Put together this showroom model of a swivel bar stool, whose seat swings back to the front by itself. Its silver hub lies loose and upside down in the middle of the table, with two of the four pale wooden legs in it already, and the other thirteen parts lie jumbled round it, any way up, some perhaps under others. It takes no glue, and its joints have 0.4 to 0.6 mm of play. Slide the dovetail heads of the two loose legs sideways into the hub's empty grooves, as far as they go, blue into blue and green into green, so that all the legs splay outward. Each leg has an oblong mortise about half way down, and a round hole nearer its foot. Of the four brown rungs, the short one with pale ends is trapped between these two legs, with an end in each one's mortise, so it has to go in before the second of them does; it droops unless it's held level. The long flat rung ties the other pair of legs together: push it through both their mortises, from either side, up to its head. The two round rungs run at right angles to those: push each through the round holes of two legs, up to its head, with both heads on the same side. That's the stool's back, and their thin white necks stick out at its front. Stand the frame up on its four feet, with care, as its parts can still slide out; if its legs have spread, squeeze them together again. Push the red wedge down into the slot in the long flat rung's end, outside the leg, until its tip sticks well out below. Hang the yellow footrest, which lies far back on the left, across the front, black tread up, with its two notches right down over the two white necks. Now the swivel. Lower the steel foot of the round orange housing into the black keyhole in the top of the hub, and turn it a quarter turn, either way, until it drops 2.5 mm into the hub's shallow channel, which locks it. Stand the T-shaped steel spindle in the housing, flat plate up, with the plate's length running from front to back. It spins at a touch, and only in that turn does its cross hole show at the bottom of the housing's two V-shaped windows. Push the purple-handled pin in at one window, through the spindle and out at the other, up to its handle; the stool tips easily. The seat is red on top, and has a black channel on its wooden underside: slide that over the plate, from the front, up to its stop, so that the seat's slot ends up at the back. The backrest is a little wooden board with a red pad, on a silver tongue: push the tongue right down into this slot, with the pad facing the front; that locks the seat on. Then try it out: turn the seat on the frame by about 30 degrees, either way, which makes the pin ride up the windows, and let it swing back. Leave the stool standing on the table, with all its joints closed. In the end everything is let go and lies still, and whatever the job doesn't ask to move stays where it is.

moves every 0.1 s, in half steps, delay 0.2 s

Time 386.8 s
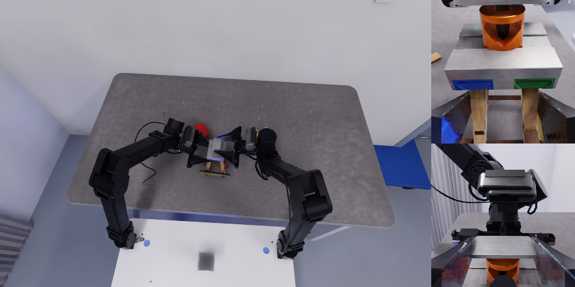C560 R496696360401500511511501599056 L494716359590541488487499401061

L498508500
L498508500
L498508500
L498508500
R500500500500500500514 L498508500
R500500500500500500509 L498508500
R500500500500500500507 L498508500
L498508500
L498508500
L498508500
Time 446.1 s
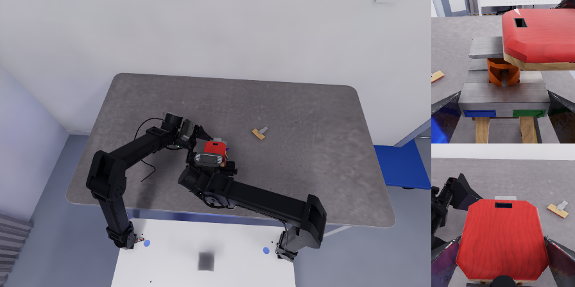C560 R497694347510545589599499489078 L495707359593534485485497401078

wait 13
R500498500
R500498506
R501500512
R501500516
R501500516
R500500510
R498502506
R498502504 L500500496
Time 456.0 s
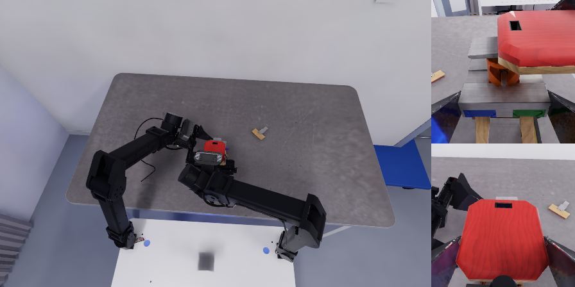C560 R497694349510545589599498490078 L495707360593534486486498401078

R504500504
R504496504
R504496504
R502494504
R502494506
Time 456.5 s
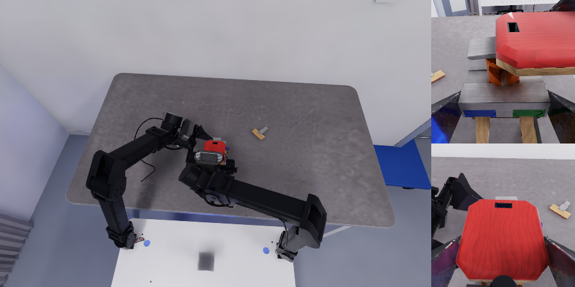C560 R497694349509546589600499490078 L495707360593534486486498401078

R500496506
R498498506
R498500506
R502500506
R502498508
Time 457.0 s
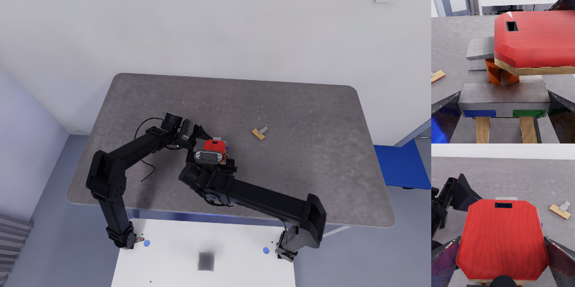C560 R497694349509546588600499490078 L495707360593534486486498401078

R502498506
R502500506
R502500506
R502500506
R502500506
R502500504
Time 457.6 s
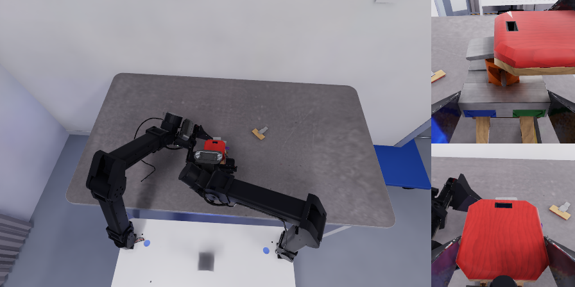C560 R497694349509546589600498490078 L495707360593534486486497401078

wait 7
R498498496502500500490
R494496492504498500490
R491494488
R489492486
R497492488500498500490
R508490492496496500490 L500500504
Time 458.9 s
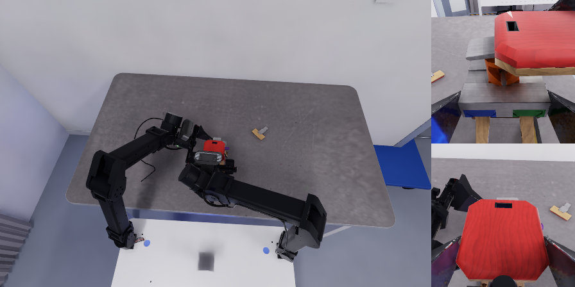C560 R496694349509545589600498491078 L495707359593534485485497401078

R508490492494496500490 L500500506
R504494492 L500500506
R502496494 L500500506
R500496494 L500500506
R500496494 L500500504
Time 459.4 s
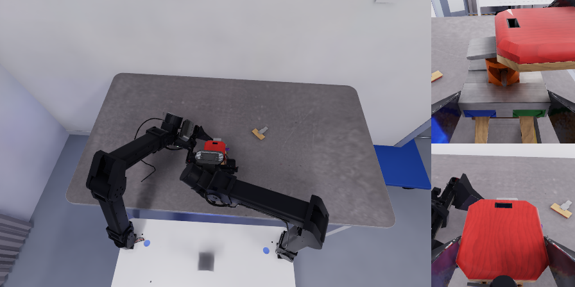C560 R497693348507547588600499492078 L495707359593534485485497401078

R500494494 L500500504
R500494494 L500500504
R500496496
hold
hold
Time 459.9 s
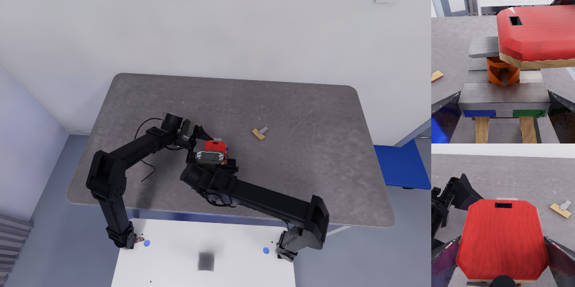C560 R497693348507547588600499492078 L495707359593534485485497401078

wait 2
R498502498504504500490
R498506496506508500490
R498508498504506500490
R500504500
hold
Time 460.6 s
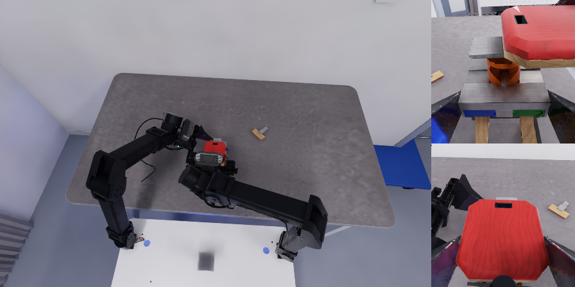C560 R497693347509545589599499490078 L495707359593534485485497401078

hold
R502504502
R502506502
R502504502
hold
hold
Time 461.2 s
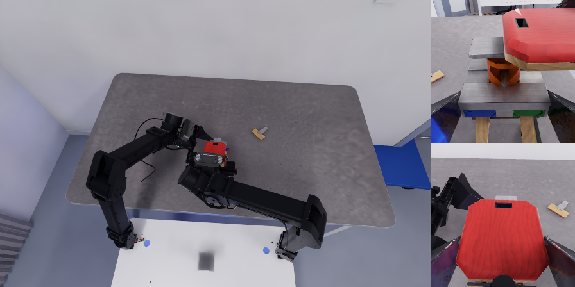C560 R497693347510545589599499489078 L495707359593534485485498401078

hold
hold
R500502502500502498490
hold
hold
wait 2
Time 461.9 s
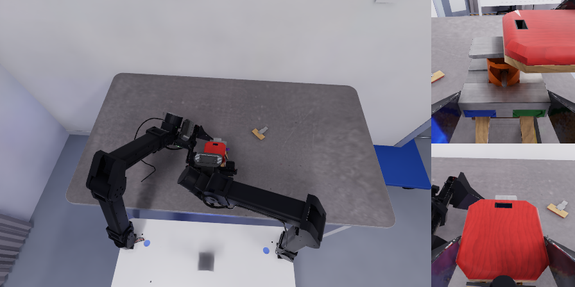C560 R497694347511545589599498489078 L495707359593534485485498401078

hold
hold
hold
hold
R500498504
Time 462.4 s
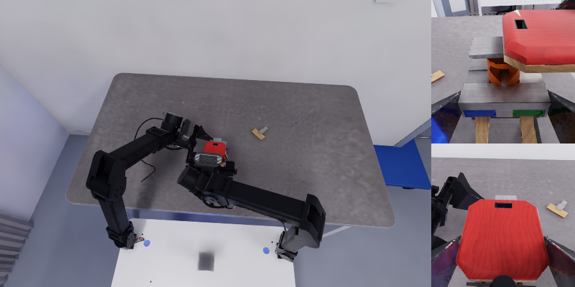C560 R497694347511545589599498489078 L495707359593534485485498401078

R500496510502498500490
R502498510
R502502504
R502504502
R502506502
R498506504
R496506504
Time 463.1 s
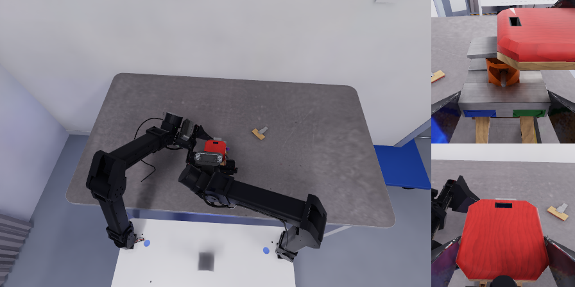C560 R497693349511544589599498489078 L495707360593534486486498401078

R494502504
R494498504
R496496504
R498496504
R500496504
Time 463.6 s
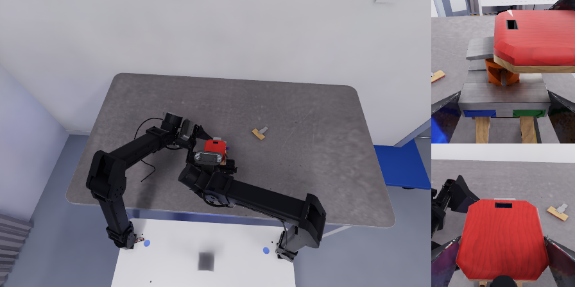C560 R497694349511544589599498489078 L495707360593534486486498401078

R502498504
R504500504
R504502504
R500500506
R498500506
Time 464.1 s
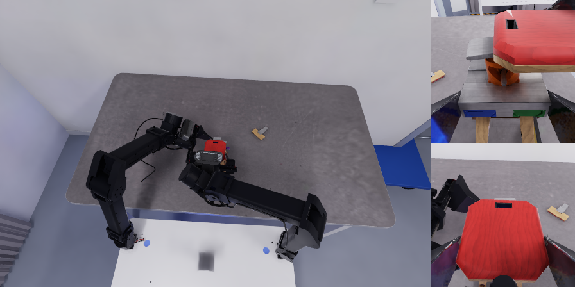C560 R497694349510544589599498490078 L495707360593534486486497401078

R498500506
R500500506
R500500506
R500500506
R500500506
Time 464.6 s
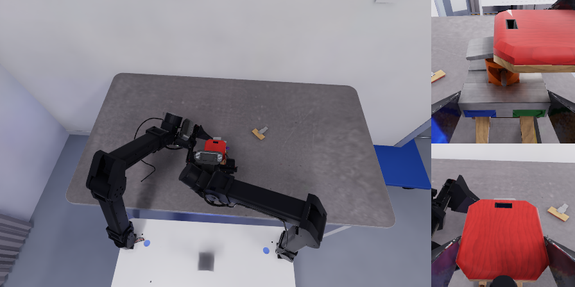C560 R497694350510544589599498490078 L495707360593534486486497401078

R498500504
hold
hold
R496498496
R494496492502498500490
R491496488504498500490
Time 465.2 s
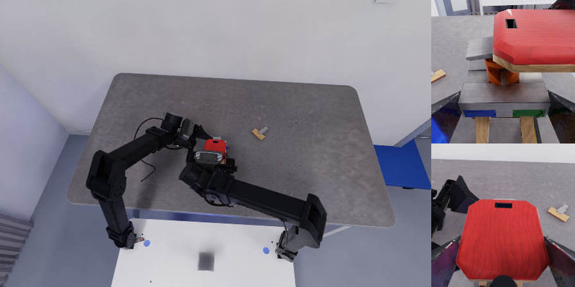C560 R497694350510544589599498490078 L495707360593534486486497401078

R489494484506496500490
R497492488498496500490
R508492490490496502490
R508492492490496502490 L496500504
R504494492 L496500504
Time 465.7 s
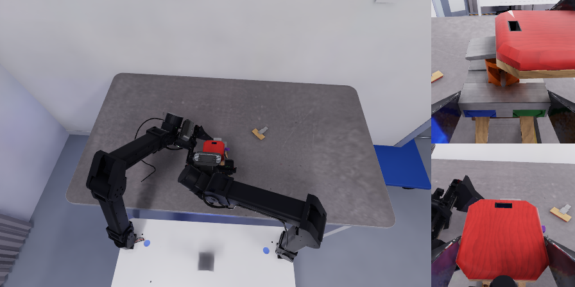C560 R496693349508545589600498492078 L495707359593534485485497401078

R502496492 L496498506
R502496492 L496500506
R502496492 L498500504
R502496492 L498498504
R502498494 L498500504
